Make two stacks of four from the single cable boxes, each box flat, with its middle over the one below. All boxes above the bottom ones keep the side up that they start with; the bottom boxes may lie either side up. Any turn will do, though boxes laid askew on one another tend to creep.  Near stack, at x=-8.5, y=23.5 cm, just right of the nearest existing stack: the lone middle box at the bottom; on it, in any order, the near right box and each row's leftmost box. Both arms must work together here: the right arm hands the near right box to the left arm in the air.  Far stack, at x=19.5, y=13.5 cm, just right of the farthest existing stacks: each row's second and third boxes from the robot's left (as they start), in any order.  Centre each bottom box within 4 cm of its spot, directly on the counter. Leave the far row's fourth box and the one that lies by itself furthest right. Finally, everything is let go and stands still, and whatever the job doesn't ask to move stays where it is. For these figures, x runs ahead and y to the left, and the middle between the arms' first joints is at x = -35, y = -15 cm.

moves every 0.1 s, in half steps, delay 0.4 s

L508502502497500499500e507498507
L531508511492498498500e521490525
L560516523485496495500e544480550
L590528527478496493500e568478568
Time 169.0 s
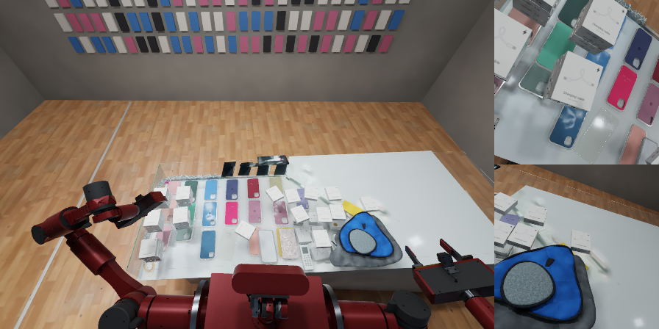C550 R633669308504541591595470509091e694677221 L402692359503582556583466545092e332668323

L617542529472492494500e594476585
L635556527469488496500e621474593
L646568519469484501500e640482590
L654582509470482505500e658490585
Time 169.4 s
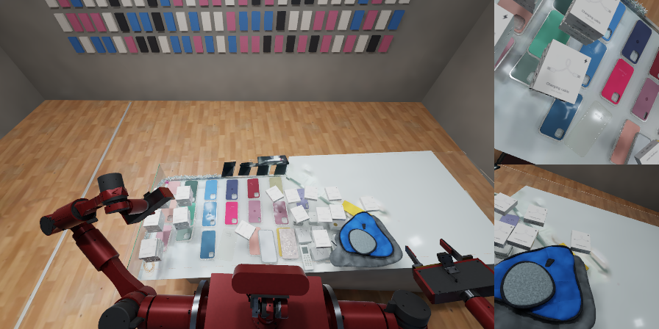C550 R633669308504541591595470509091e694677221 L409693361503585552581467549092e337665329

L660596496472480509500e672500574
L653602486478478510500e676508557
L644604475484478513500e673516538
L628600466490480514500e665522521
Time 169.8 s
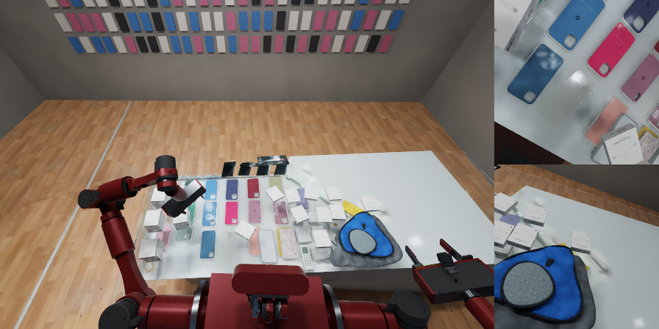C550 R633669308504541591595470509091e694677221 L437704367503594533574476563092e362660348

L607592463493482512500e641524508
L587578465497486509500e616522498
L561558472498490508500e584518493
L534534483501494504500e549512494
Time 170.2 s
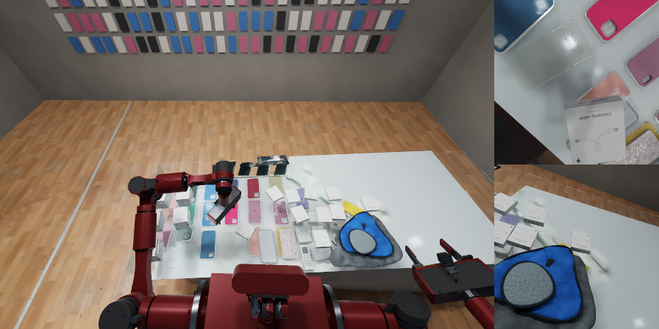C550 R633669308504541591595470509091e694677221 L474728364490598515561494579092e403662361

L511512495e515504497
L498504501
L498502501
hold
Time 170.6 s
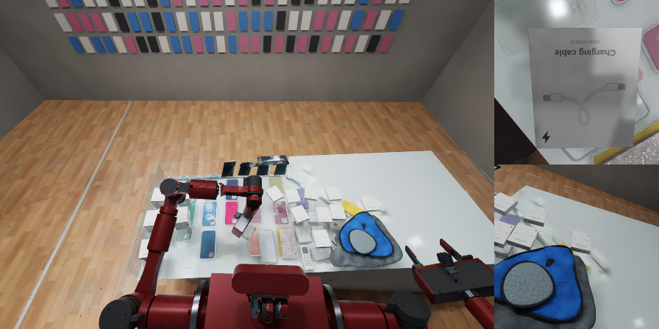C550 R633669308504541591595470509091e694677221 L490742357483598511553500585092e426666361

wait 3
L493508507498498501500
L486516512
L486516512500496500500
L494514506
L498516501
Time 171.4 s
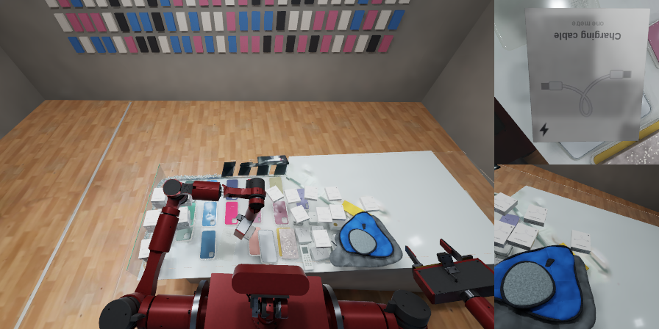C550 R633669308504541591595470509091e694677221 L491744357482598511552500585092e428667361

L500518500
L500516500
L500510500
L500508500
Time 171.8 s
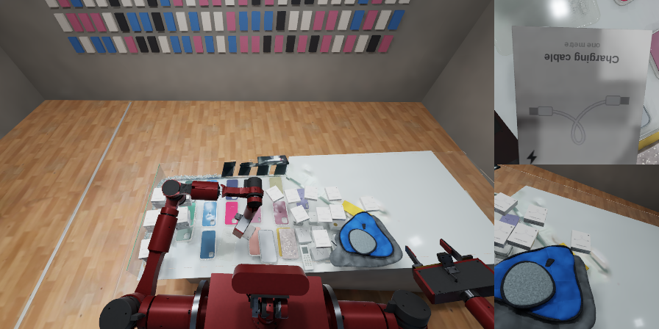C550 R633669308504541591595470509091e694677221 L490747359482598511550500586092e426669362

L500510500
L498506501498500501460
L498502501500500500460
L500500500500500500482
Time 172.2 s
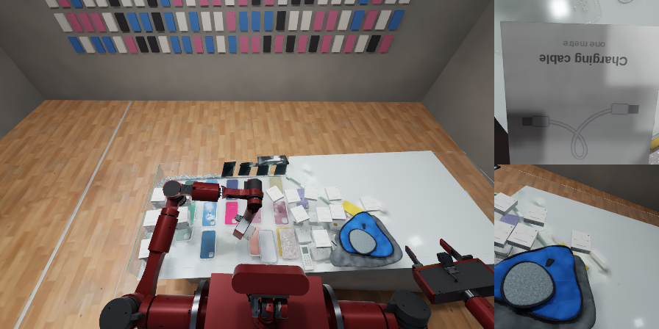C550 R633669308504541591595470509091e694677221 L490749359482598511550500587092e426671362

L500500500500500500489
L500500500500500500489
L498500501500500500489
L498488501
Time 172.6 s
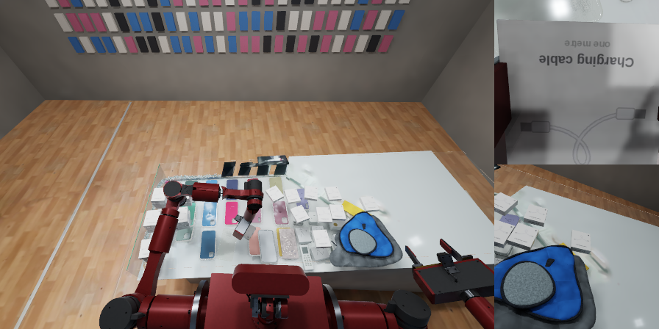C550 R633669308504541591595470509091e694677221 L490751359482598510550500586061e426671362

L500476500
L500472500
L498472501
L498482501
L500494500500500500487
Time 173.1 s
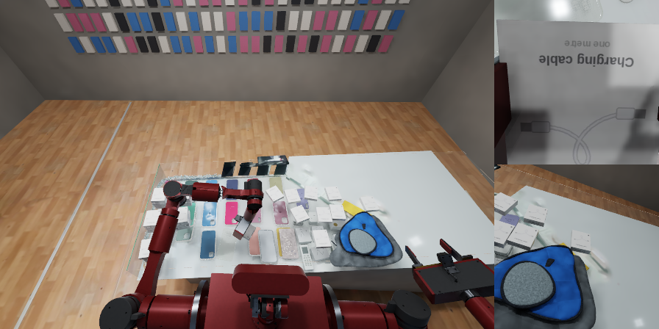C550 R633669308504541591595470509091e694677221 L489749358482598510550500586061e426671362

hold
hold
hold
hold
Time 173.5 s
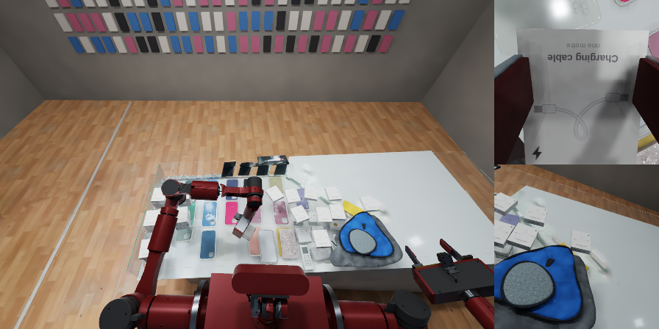C550 R633669308504541591595470509091e694677221 L489745358482598510550500586049e426668361

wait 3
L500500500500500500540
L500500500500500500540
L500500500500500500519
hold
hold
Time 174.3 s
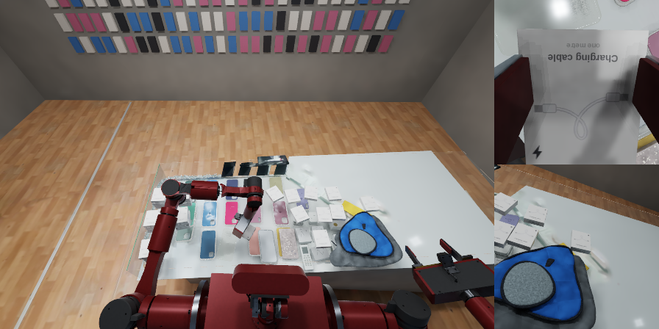C550 R633669308504541591595470509091e694677221 L489745358482598510550500586049e426668361

hold
hold
L502510499
L504518495500498500500
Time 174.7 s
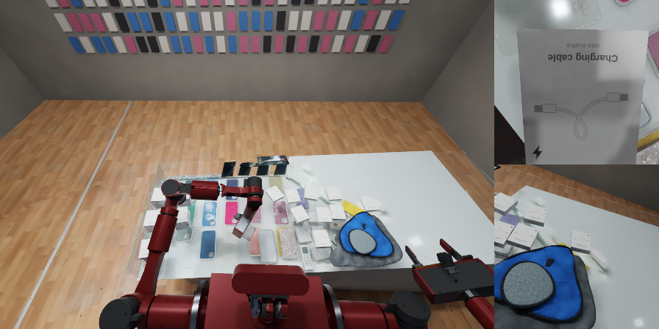C550 R633669308504541591595470509091e694677221 L489745358482598510550500586092e426668361

L504520495
L502518499
L502516499
L502512499
L500508500
L500508500
L500506500500498500460
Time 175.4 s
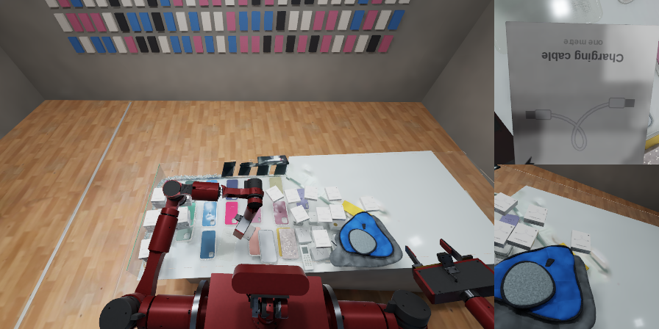C550 R633669308504541591595470509091e694677221 L490748358482598510549500587092e426670362

L500502500500500500460
L500500500500500500482
L501500502502500499489
L501500502502500499489
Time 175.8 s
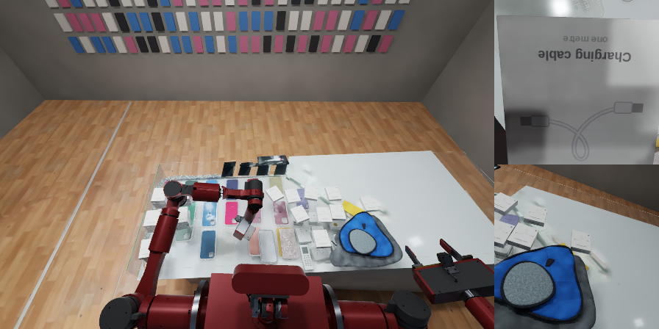C550 R633669308504541591595470509091e694677221 L490750358482598510549500587092e426671362

L500500500500500500489
L500488500
L500476500
L500474500
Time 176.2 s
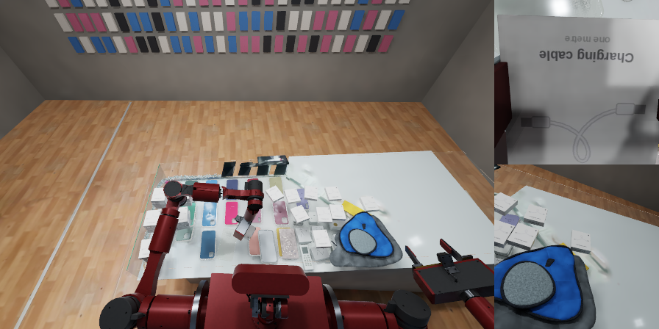C550 R633669308504541591595470509091e694677221 L490750358482598510549500587061e426671362

L501472502
L501482502
L500494500
hold
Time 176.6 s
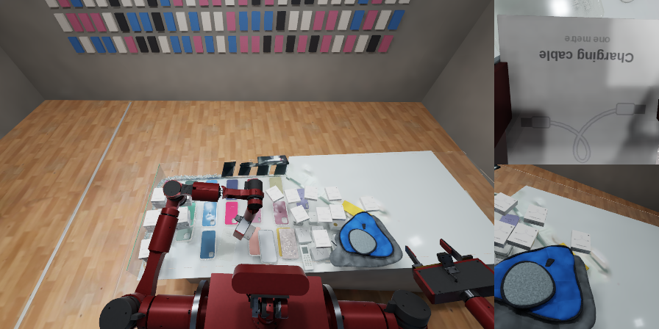C550 R633669308504541591595470509091e694677221 L490748358482598510549500587061e426670362

hold
hold
L496500501500496500490e494500502
L481500500499490498490e479500504
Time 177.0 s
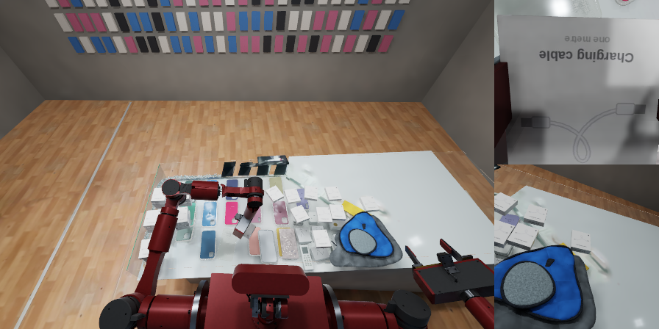C550 R633669308504541591595470509091e694677221 L490745358482598510549500587061e426668361

L461500502499480498490e458502506
L442500502501470497490e441504508
L427498502501462497490e423504507
L412500498498456497490e410506504
L402502492498450497490e396508498
L395502485499446498490e387510492
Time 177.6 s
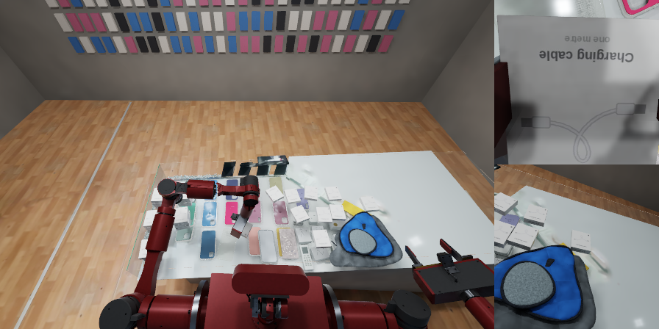C550 R633669308504541591595470509091e694677221 L484745358482598508539499592061e420668362

L392502477499444498490e385512485
L388504468499442498490e379516476
L390504464500442500490e382516470
L398506457498444501490e389518462
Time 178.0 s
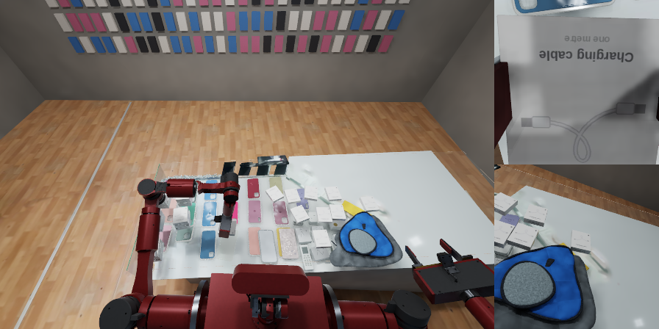C550 R633669308504541591595470509091e694677221 L465745357483598501504499600061e400669362

L403506454498446501490e393518457
L412506450498450501490e403518454
L426506448497454502490e417516454
L439506454497460502490e431514457
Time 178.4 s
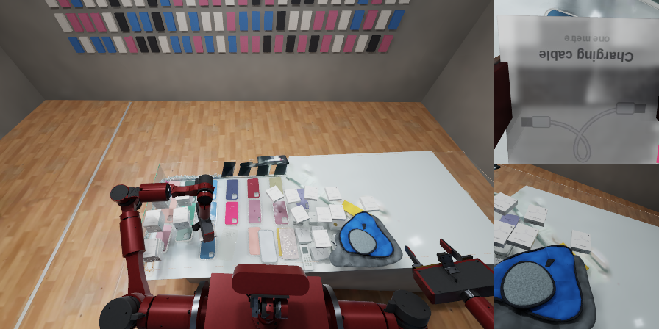C550 R633669308504541591595470509091e694677221 L441745350484599494461500592061e376672357

L450506461499470503490e447512463
L463504469499478503490e460510471
L480502484498486501490e476506482
L494500494e491502494
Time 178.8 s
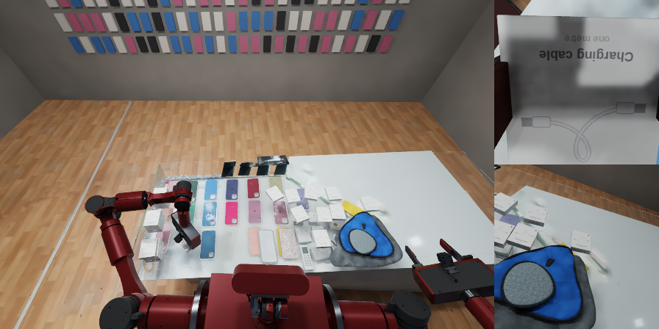C550 R633669308504541591595470509091e694677221 L424747339487598487430500571061e357676348

hold
hold
hold
hold
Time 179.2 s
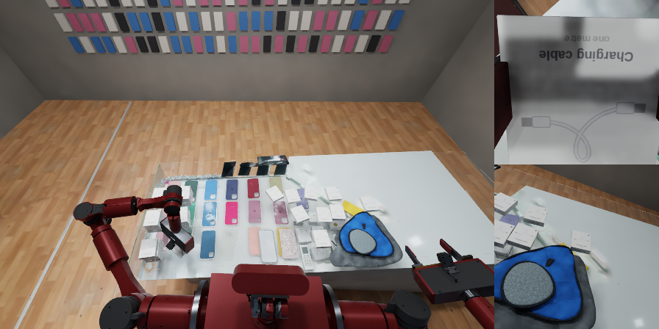C550 R633669308504541591595470509091e694677221 L417747334487598484421500561061e349677343

L499512498
L499520498
L499512498
L500506500
L500506500
L500504500502502499524
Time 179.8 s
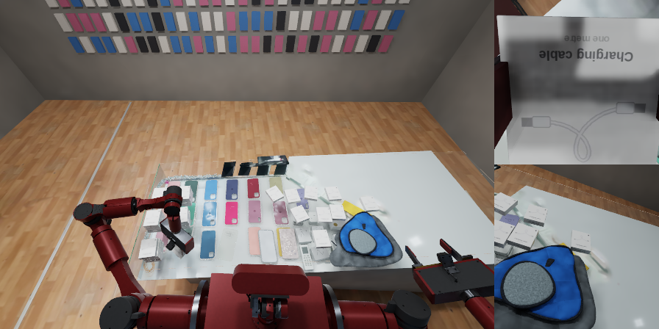C550 R633669308504541591595470509091e694677221 L417748334487598484420500560061e349678343

L500502500502502499524
L500500500500500500509
hold
hold
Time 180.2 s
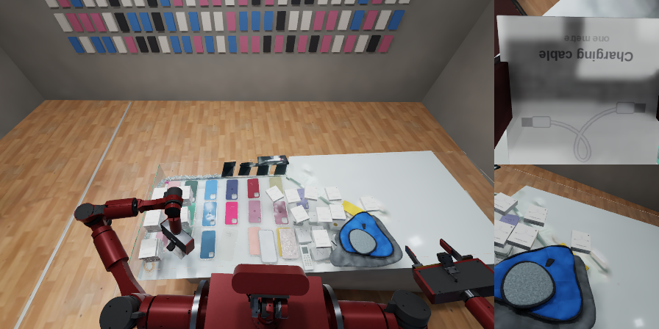C550 R633669308504541591595470509091e694677221 L417750333487598484420500561068e349679343

hold
L500490500500500500508
L498478501500500500508
L499472503
L500470500
L500472500
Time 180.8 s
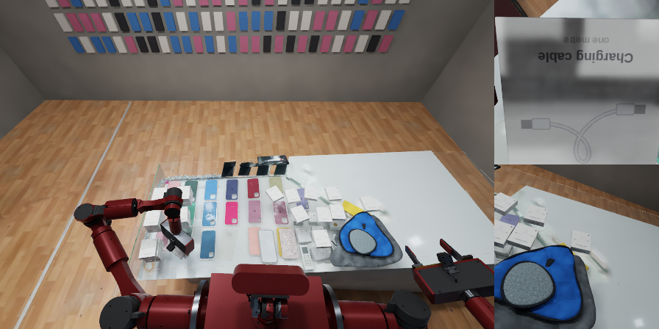C550 R633669308504541591595470509091e694677221 L417751333488598484421500561085e348679343

L500472500
L500480500
L501492502
hold
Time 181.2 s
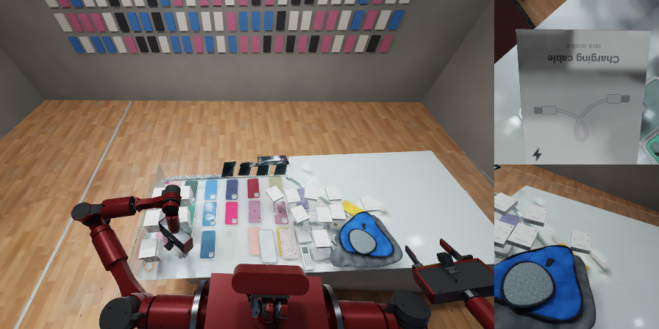C550 R633669308504541591595470509091e694677221 L417745333488598484421500561092e348676342

hold
hold
L508500505e505498504
L531498515498504497500e523492516
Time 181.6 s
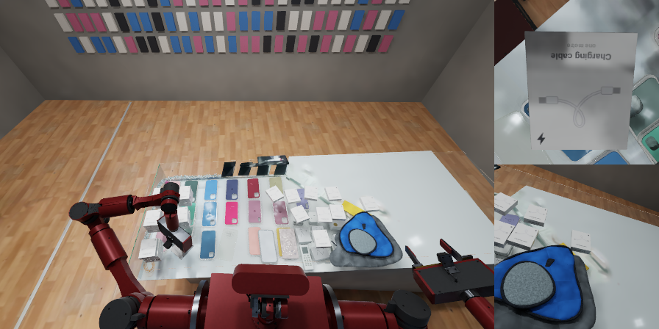C550 R633669308504541591595470509091e694677221 L417741333488598484420500561092e348674342

L565498529495508492500e545486533
L595500543494510487500e570482545
L623500553496512486500e592478552
L649502560497514485500e617474558
L672506566498516482500e635472553
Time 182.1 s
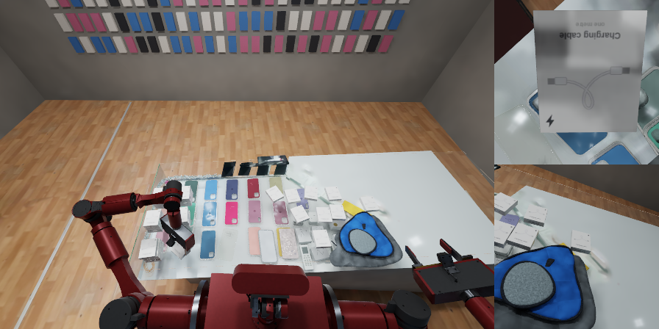C550 R633669308504541591595470509091e694677221 L422741336489598483422502562092e353673345

L687508571502516482500e648472544
L699512571509516480500e661474534
L707514568513516480500e665478519
L714516564516518480500e672482504
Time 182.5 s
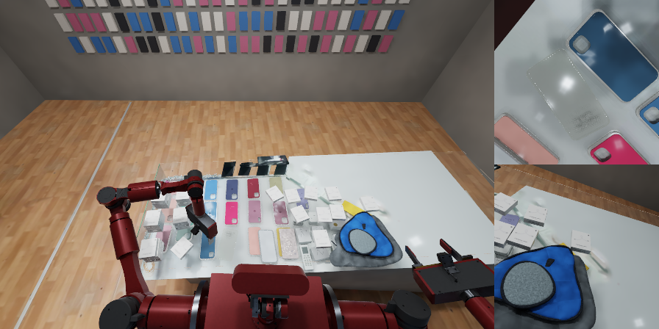C550 R633669308504541591595470509091e694677221 L450741348499598480429513569092e374668355

L709514557520520480500e670490489
L700510546526520481500e659494477
L689504537527518482500e647500466
L672498526527518482500e631504460
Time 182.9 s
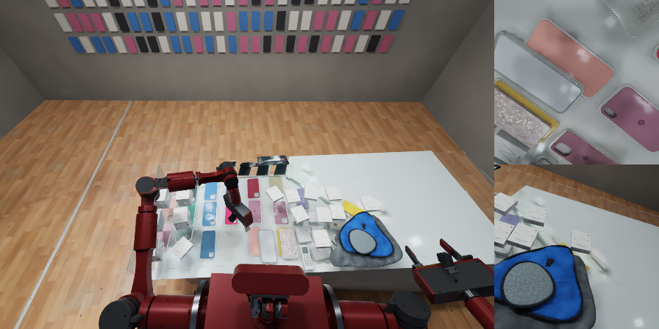C550 R633669308504541591595470509091e694677221 L494744364512598486441518579092e407663361

L646492519525516484500e607504459
L621490509521514489500e589506461
L586492504515510490500e563506468
L549496499508506495500e534504483
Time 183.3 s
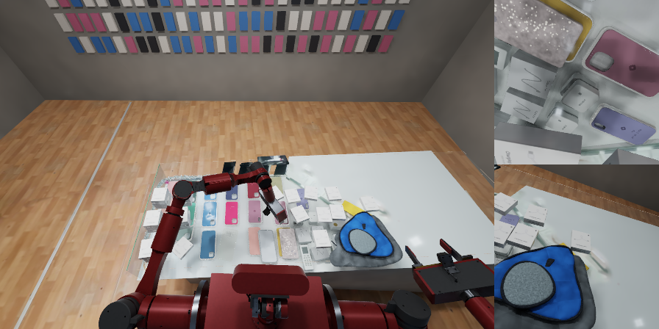C550 R633669308504541591595470509091e694677221 L536745374526597502455510589092e440662356

L519498500e514502493
hold
hold
hold
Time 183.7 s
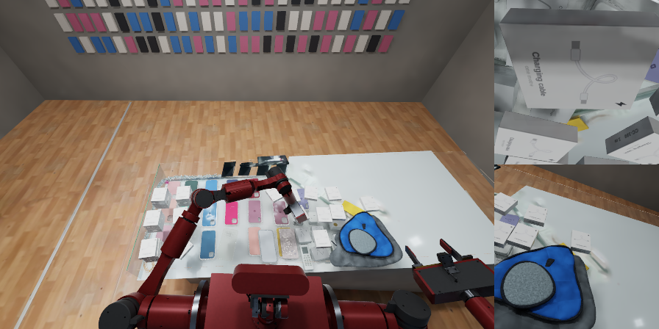C550 R633669308504541591595470509091e694677221 L559743375535593512465501594092e457663349

hold
L507510503
L513518506
L514518507500502500500
L508518502
L503516498
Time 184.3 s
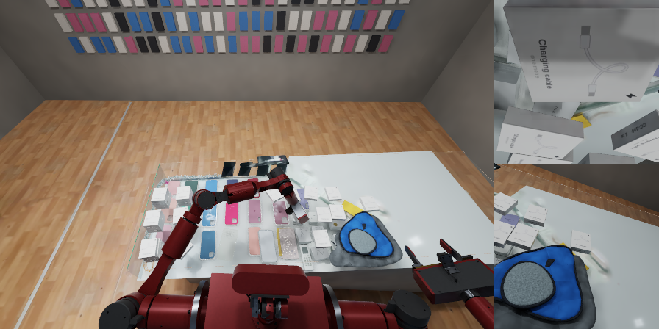C550 R633669308504541591595470509091e694677221 L561743376535593513465500594092e459664348

L502518499
L500520500
L500514500
L500510500
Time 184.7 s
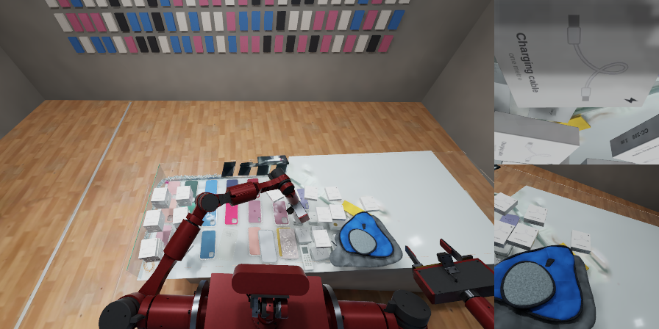C550 R633669308504541591595470509091e694677221 L562746377535593513466500594092e461667348

L500506500500500500469
L498502501500500500469
L498500501500500500489
L500500500500500500489
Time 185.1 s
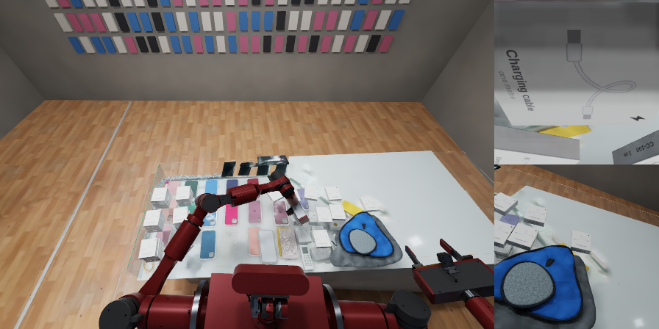C550 R633669308504541591595470509091e694677221 L563750377536593513466500594092e461669348

L500500500500500500489
L500488500
L500476500
L500472500
L500472500
L501472502
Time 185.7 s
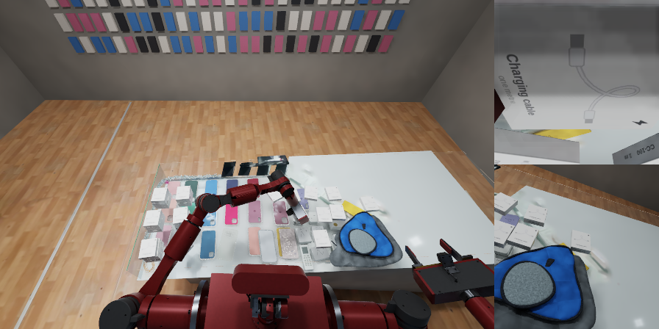C550 R633669308504541591595470509091e694677221 L563750377536593513466500594073e461669348

L500474500
L500486500
L500496500
hold
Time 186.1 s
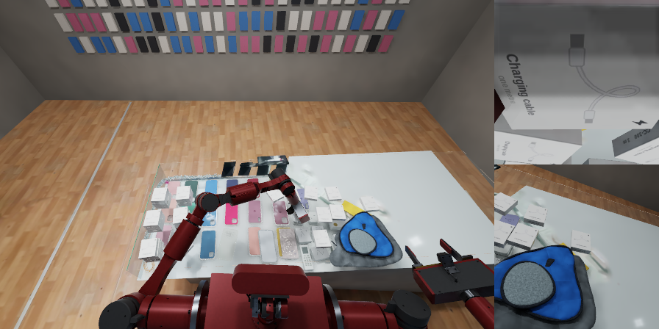C550 R633669308504541591595470509091e694677221 L562746377535593513466500594073e461667348

hold
L495498503e495498503
L475498509498502501490e479494511
L448496515498506504490e459490522
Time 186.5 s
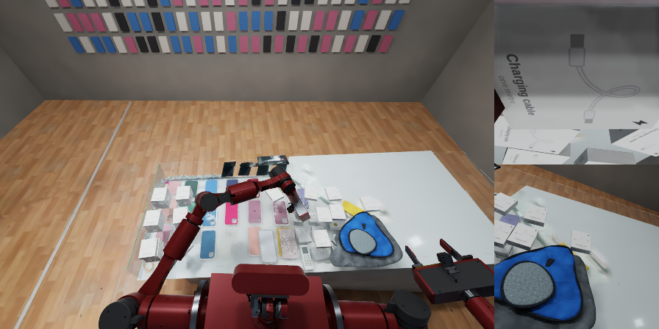C550 R633669308504541591595470509091e694677221 L562742377535593513466500594073e460665348

L422492523496510505490e437488532
L401490524493514507490e419486536
L379486524493516507490e400486537
L362484519492518505490e377484538
L348482509491522504490e363486532
L336476502491524501490e346490524
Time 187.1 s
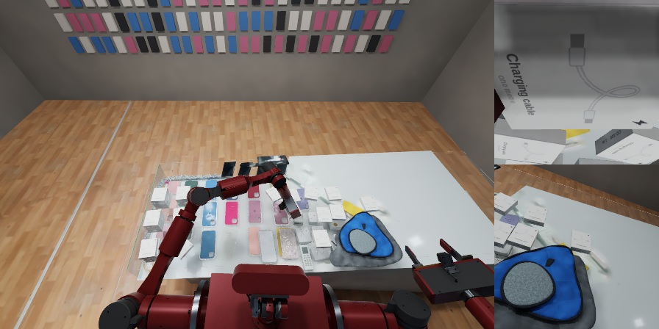C550 R633669308504541591595470509091e694677221 L553741380534594509471501596073e453663352

L330472489493526500490e340496511
L323472475493528497490e330500496
L323472463495530496490e328506481
L326472453497530495490e329514466
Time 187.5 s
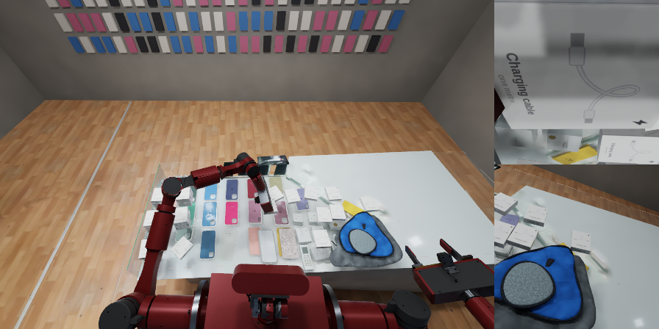C550 R633669308504541591595470509091e694677221 L519738383529596497488507599073e423660359

L331476439497532492490e332518452
L339480429499532491490e341524436
L349484422502532492490e351528425
L363490418505530492490e367530417
